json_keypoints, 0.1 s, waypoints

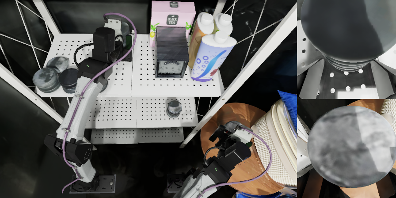R 183 -389 181, 77 -51 -37, -56 -83 -1, 83. L 501 99 391, 92 -11 -36, -12 -99 -1, 86. Camera -32 -14 926, 48 -2 -88, -1 -100 2
{"right": {"points": [90.4, -327.2, 225.5, 211.7, -346.3, 181.4, 154.6, -431.6, 180.8]}, "left": {"points": [390.5, 112.3, 434.7, 494.8, 46.3, 390.6, 507.9, 151.1, 391.3]}}

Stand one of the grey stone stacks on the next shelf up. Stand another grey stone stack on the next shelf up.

{"right": {"points": [84.9, -306.2, 255.0, 200.2, -332.4, 206.7, 149.9, -404.1, 204.8]}, "left": {"points": [383.0, 110.0, 419.7, 483.3, 44.6, 365.5, 496.7, 150.7, 368.0]}}
